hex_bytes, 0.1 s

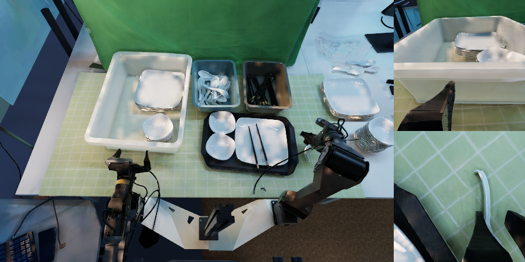R 527 888 409, 21 93 30, 80 1 -61, 35. L -246 786 323, 3 24 97, 100 5 -4, 100. Camera 925, 0 88 47, 100 0 0

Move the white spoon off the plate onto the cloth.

80580282C7F87FB7F5A81800800800800800800000
